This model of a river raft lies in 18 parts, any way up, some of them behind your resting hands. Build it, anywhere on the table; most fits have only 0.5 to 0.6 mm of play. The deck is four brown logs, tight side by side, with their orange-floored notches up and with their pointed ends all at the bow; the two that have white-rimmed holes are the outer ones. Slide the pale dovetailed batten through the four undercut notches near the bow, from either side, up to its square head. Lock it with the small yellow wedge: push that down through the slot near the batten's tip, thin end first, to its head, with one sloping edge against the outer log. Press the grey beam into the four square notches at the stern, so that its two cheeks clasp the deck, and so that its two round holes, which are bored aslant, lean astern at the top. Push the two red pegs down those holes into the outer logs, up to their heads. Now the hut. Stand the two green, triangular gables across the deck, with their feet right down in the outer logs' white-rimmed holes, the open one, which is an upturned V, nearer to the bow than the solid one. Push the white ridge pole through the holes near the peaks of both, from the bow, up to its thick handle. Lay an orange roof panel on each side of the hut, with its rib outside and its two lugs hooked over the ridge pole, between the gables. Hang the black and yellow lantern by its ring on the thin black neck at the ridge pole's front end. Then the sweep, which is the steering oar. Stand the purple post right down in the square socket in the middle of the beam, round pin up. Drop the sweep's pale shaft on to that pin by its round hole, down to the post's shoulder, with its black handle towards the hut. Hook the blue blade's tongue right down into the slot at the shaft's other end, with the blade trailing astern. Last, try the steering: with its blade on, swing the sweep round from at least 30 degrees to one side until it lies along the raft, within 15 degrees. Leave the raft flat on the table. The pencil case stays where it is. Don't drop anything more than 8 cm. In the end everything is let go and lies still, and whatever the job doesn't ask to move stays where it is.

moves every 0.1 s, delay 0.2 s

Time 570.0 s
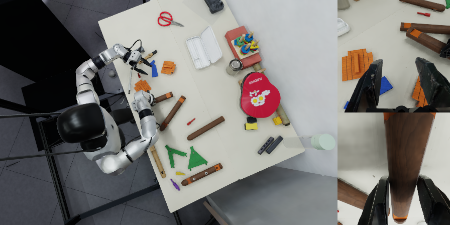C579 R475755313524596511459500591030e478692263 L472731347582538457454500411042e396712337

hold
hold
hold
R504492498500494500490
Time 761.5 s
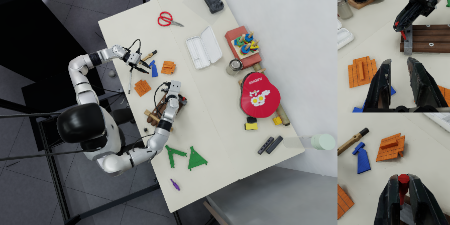C579 R502740335500552585598516490011e483699253 L472728345583537458452509413020e393701339

L498509507495499504500
L498505506497499503500
L498503505
L498501504
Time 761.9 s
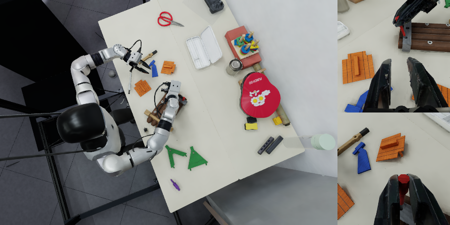C579 R502740335500552585598516490011e483699253 L472731346582538457452502412020e395703340

L499500504
L500500504
L500500504
L500499503
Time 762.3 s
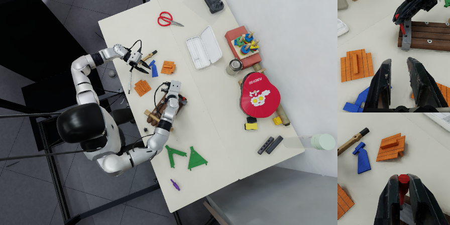C579 R502740335500552585598516490011e483699253 L472731347581538457453501412020e395703340

hold
hold
hold
L504503494501495500500
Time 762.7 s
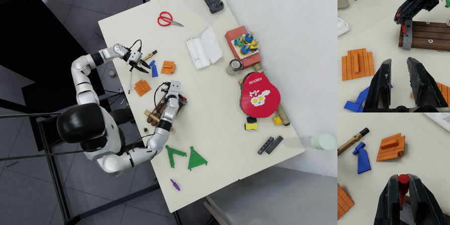C579 R502740335500552585598516490011e483699253 L472731347582538457453501412020e395703339

L508506487501491501500
L515508475501489501500
L521508469501488500500
L515506475500492500500
L512510476499493501500
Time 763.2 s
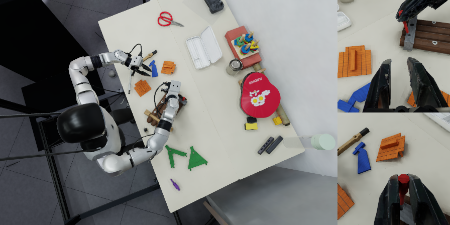C579 R502740335500552585598516490011e483699253 L476734342586540469465502406020e393703339

L511510479500493501500
L512511476500493501500
L509510478500494501500
L505508484500497501500
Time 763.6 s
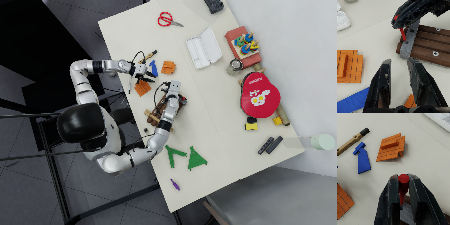C579 R502740335500552585598516490011e483699253 L481737335588541477474501403020e393705338

L504507487500497501500
L504506489500496501500
L505505488500496501500
L504505489500497501500
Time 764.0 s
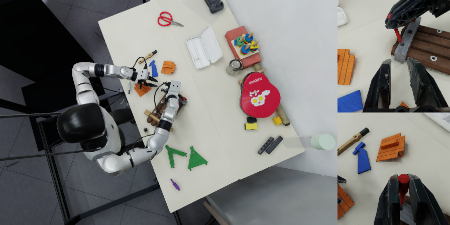C579 R502740335500552585598516490011e483699253 L483739331589542482480501402020e394708338

L503504489500497501500
L503504489500497501500
L503504488500497500500
L502503491
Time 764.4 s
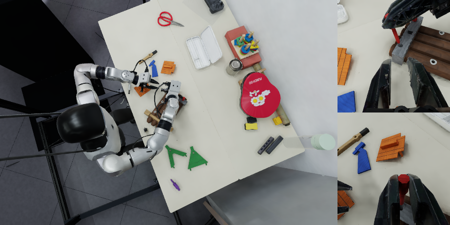C579 R502740335500552585598516490011e483699253 L484740329589543487485501401020e396710337

L501502493
L501500496
L501500495
L500500495
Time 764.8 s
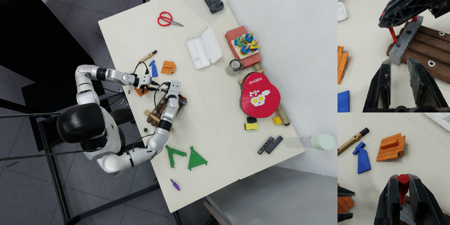C579 R502740335500552585598516490011e483699253 L485741328589543489487501401020e396711337

L500500495
L500499497
hold
hold
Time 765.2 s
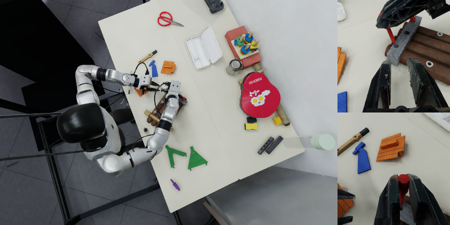C579 R502740335500552585598516490011e483699253 L485741327590543488487501401020e396712337

hold
R500501499
R500501497
R499502497
R499504497
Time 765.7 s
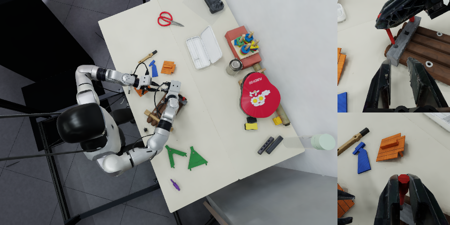C579 R502740335500552585598516491011e483699253 L485741326590543488486501401020e396712337

R498507498
R500507497
R500506498
R499506498
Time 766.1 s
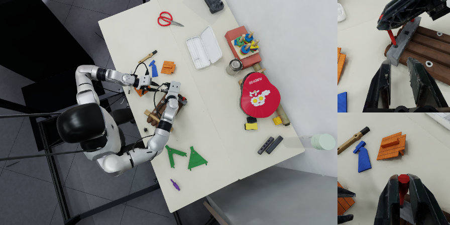C579 R501741335500552585598516491011e483700252 L485741326590543488486501401020e396712337

R499505498
R499504498
R500502499
R501502499
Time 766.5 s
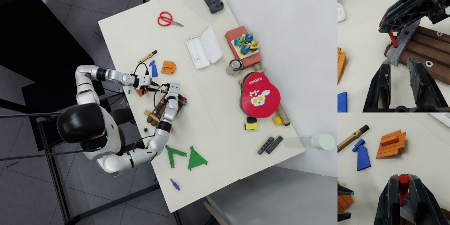C579 R501742334499552585598516491011e483700252 L485741326590543488486501401020e396712337

R500503499
R500503499
hold
hold
hold
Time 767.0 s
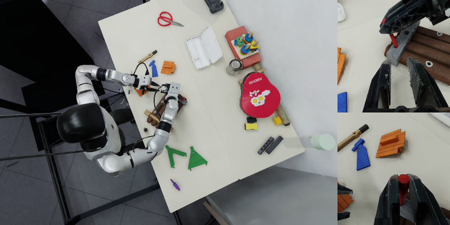C579 R501742334500552585598516490011e483701252 L485741326590543488486501401020e396712337

hold
R499503499
R499506498
R499508498
R499508498
R499509498
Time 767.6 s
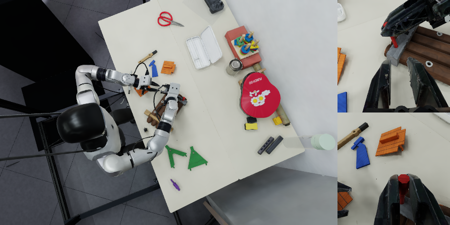C579 R501744334500552585598516490011e483702251 L485741326590543488486501401020e396712337

R499509497
R500506498
R500505498
R500506498
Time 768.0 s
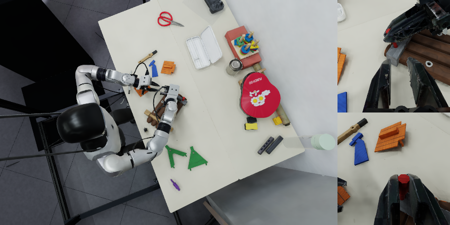C579 R500747333500552585598516490011e482704251 L485741326590543488486501401020e396712337

R500506498
R500506498
R500507498
R500507498
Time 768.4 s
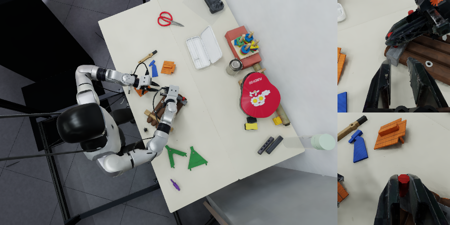C579 R500748332499552585598516491011e482705251 L485741326590543488486501401020e396712337

R500504499
R500503499
R500503499
R500503499
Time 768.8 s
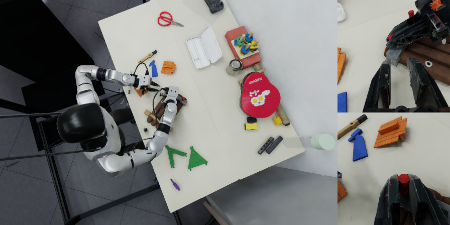C579 R500749332499552586598516491011e482705250 L485741326590543488486501401020e396712337

R500503499
R500503499
R500502499
R500502499
R500502499
R500502499
R500502499
R500502499
R500502499
R500501500
R500500500
R501500500500500500516
R500500500500500500516
R501500500500500500513
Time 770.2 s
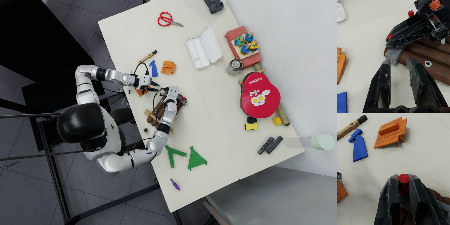C579 R500749332499552586598516491013e482705251 L485741326590543488486501401020e396712337

R501496501
R501497501
R501497500
R501497501
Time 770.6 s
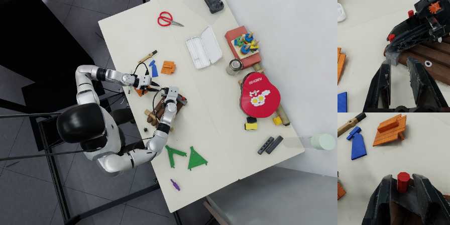C579 R500750332499552585598516491025e482705251 L485741326590543488486501401020e396712337

R500492501
R500487502
R499479502
R498474503
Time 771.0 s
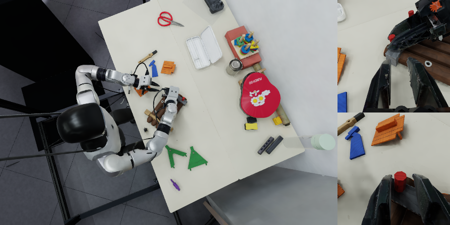C579 R501749331500553585598515490025e482704250 L485741326590543488486501401020e396712337

R497472502
R496471503
R496480503
R497488503
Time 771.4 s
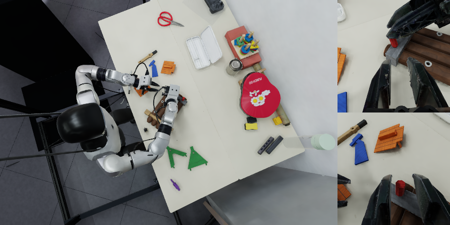C579 R501741331501553585598514490025e484701248 L485741326590543488486501401020e396712337

R498494503
R499495502
R499495503
R499494503
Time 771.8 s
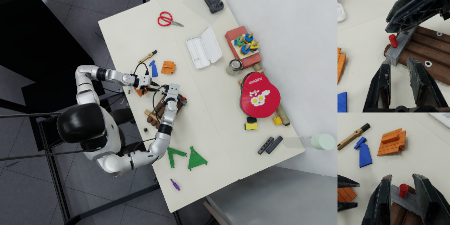C579 R500740332500553585598515490025e485699248 L485741326590543488486501401020e396712337

R499495502
R500497501
hold
hold
hold
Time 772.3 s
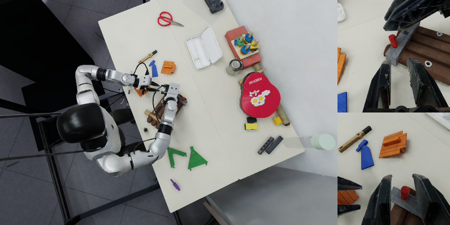C579 R500739332500552585598516491025e485699248 L485741326590543488486501401020e396712337

R503501493493498498512 L496497506500504500500
R505502486486496497512 L492494513500509499500
R508506476479494496509 L487488526500512498500
R509510470477494497500 L485483533500512497500
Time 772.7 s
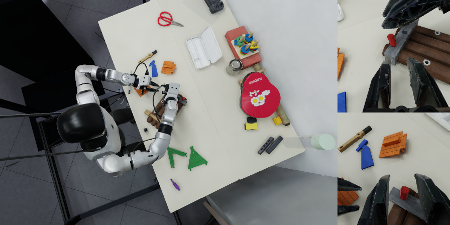C579 R501737331499557582599513492036e485697249 L483741327588544483481500402020e395710337

R508510476484497498500 L490485526501508497500
R510510474485498497500 L490483527501508497500
R512508471484497496500 L487483529501510497500
R512506472484496496500 L486485531501508498500
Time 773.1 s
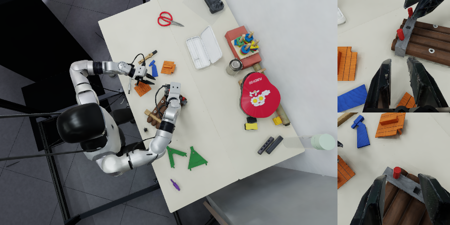C579 R502739324496571570599510496039e486690250 L478737335586541471469499405020e393704338

R514508467482496496500 L487486529501509497500
R517508460480496495500 L486487528501511498500
R516507466484498495500 L490490523501508498500
R516507464484498495500 L493497514501504500500
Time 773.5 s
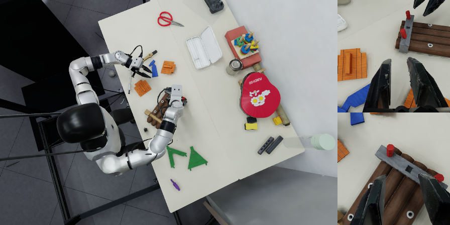C579 R505739314494583555600506502039e486685250 L474732344583538460456500410020e393703339

R516507461483496495500 L496501505
R516505465484497495500 L499500503
R517506463484497495500 L500499503
R518506459483497495500 L500500503
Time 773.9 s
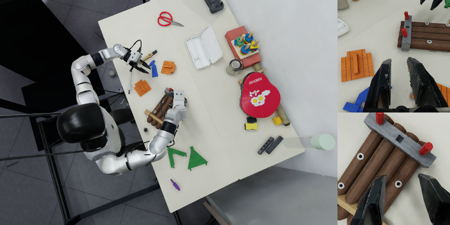C579 R509740304496591541600502506039e486682249 L472731347582538457453501412020e395703340

R518505462484497495500 L500500503
R518506460483496495500
R519506458482496495500
R519504462484497494500
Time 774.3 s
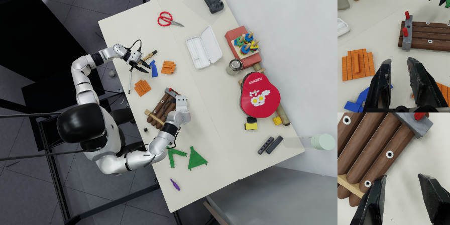C579 R513742292496597525599501511039e487680247 L472731347582538457453501412020e395703340

R520504460483497494500
R520504457482496494500
R519503462484496494500
R520503461483496494500
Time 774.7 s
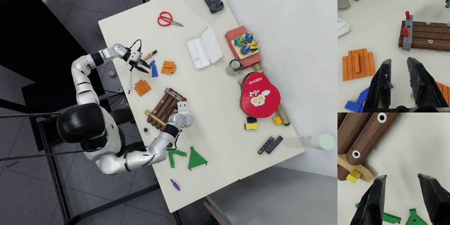C579 R517744281499600507599500516039e487679247 L472731347582538457453501412020e395703340

R520504458481496494500e502506496
R518503464484497494500e502506496
R518504464483497493500
R517504465482496494500
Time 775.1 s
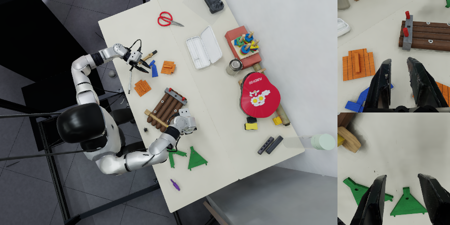C579 R521745269503599490597499522039e487680246 L472731347582538457453501412020e395703340

R515505468483497495500
R515504471484497495500
R514504473485497495500
R513504473485497494500
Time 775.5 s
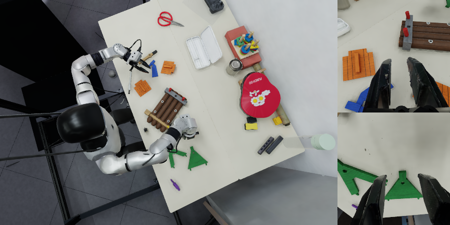C579 R524747262507597475596500528039e487682246 L472731347582538457453501412020e395703340

R512502477488498495500
R511503481489499495500
R509504483490499496500
R510503484491499496500
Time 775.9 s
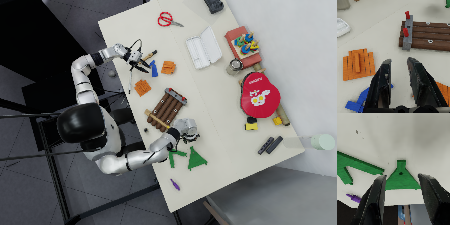C579 R526749256511593464595501531039e487684247 L472731347582538457453501412020e395703340

R510502484491499495500
R510502485491498495500
R509502485491499496500
R509499487493500496500
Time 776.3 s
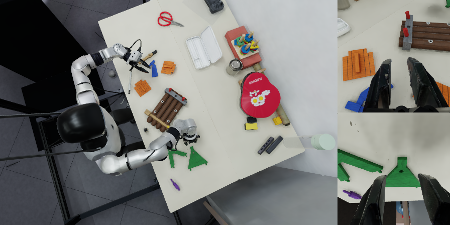C579 R527751254513590458594502534039e487686248 L472731347582538457453501412020e395703340

R508498490495500496500
R508497491496500496500
R507497491497500497500
R507497491497500497500
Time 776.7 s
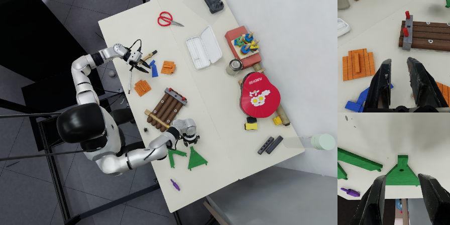C579 R527751253514589456594502534039e486687249 L472731347582538457453501412020e395703340

R507497492497500497500
R506498494497500497500
R504498496
R502499498
hold
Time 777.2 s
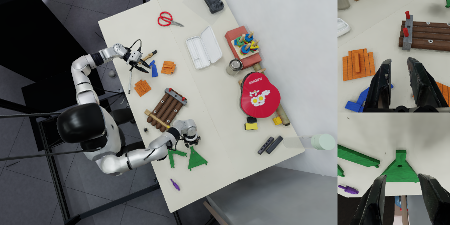C579 R529751251516587454594501534039e486688249 L472731347582538457453501412020e395703340

hold
hold
hold
R501511496500500500496
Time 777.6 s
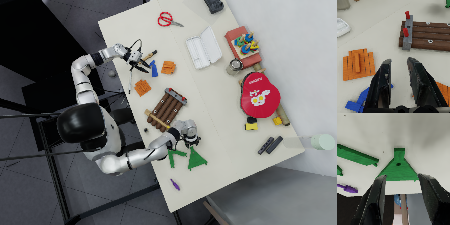C579 R529751251517587453594500534039e486689249 L472731347582538457453501412020e395703340

R503522492
R504525492
R505520494
R505513496
R504510497
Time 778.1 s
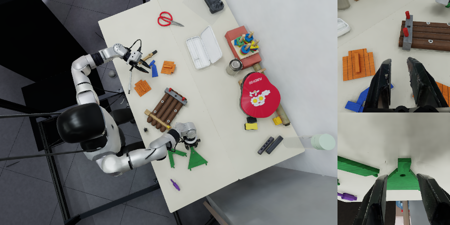C579 R529759248515587453594501533036e486694249 L472731347582538457453501412020e395703340

R503505499500499499471
R502501500500499499471
R500500500500500500483
R500500500500500500492
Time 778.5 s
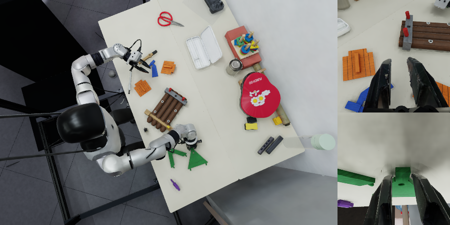C579 R530761247517587453594500534015e485697249 L472731347582538457453501412020e395703340

R500500500500500500492
R500500500500500500492
R500496500
R499492500
R499482500
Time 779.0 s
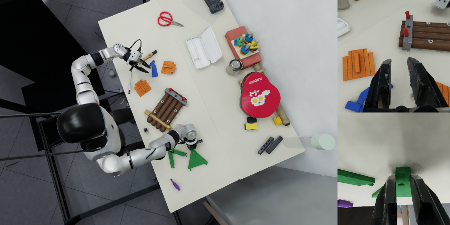C579 R530761247517587453594500534015e486696248 L472731347582538457453501412020e395703340

R499474500
R498481501
R496493502
R497500502
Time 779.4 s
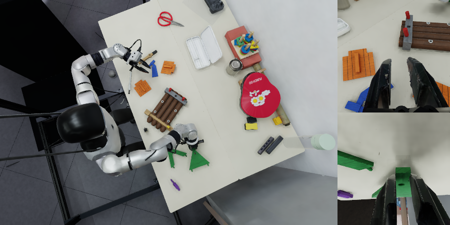C579 R531754247519586453594499535015e487691247 L472731347582538457453501412020e395703340

R499500502
R499500502
hold
hold
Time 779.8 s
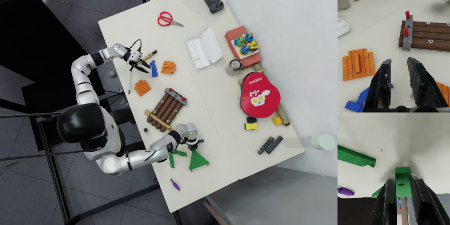C579 R531754247518586453594500534015e487690247 L472731347582538457453501412020e395703340

hold
hold
R499488502503501500490 L503500491500505501500
R499478503506502500490 L506501483501511501500
R496468505510503500490 L509503473501514502500
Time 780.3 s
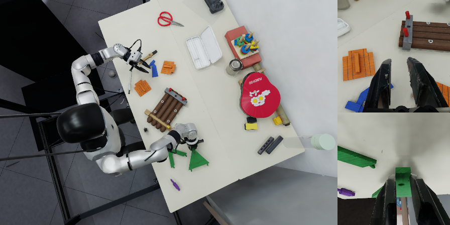C579 R531753247517587454594499534016e487687246 L472731347582538456452501412020e396703340

R492466508512504501490 L509506469501514503500
R491470509512504501490 L507508469500512504500
R490471512513504501490 L509507466500512503500
R489469514515504501490 L511507463500513503500
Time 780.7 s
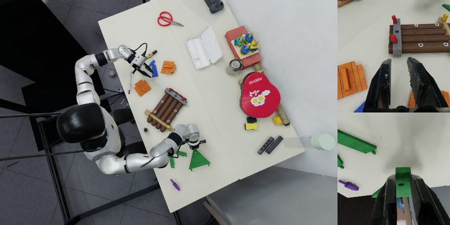C579 R530740249517592465596494528016e487676241 L476730338573540445439503421020e400704341

R490471514514504501490 L511506466500512502500
R488473517515504501490 L508507470500513503500
R487471521516505501490 L507507472500515503500
R489477517514504501490 L505505478500513503500
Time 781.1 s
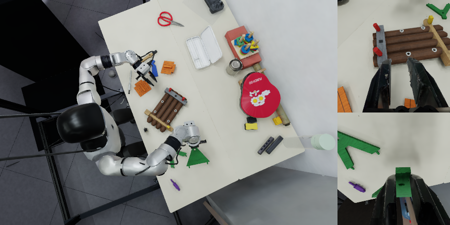C579 R528729253516597479597489522016e486668235 L480731327564541435428503431020e405706342

R488478521515504501490 L501506489500506503500
R486476524517505501490 L498505496
R489481520514503500490 L500502497
R488483522515503500490 L500501497
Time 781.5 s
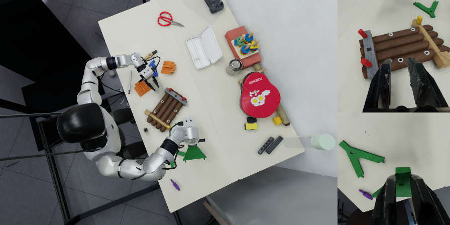C579 R524719259515599496598486512016e484663232 L481732322556543429421501439020e409708342

R486482526517504500490 L500500497
R483479532521506500490 L500500497
R481481534522506500490e501504490 L500500498
R480485535522506500490e504509490
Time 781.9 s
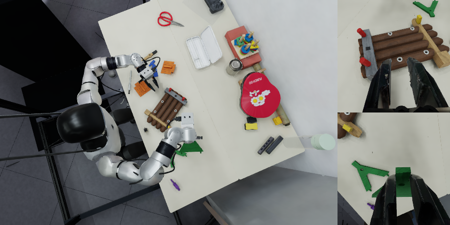C579 R521713267516598514599484503016e482661229 L481733322555543429421501439020e409708342

R480486536522506500490
R479488537523506499490
R479491536523506500490
R478494536523505500490
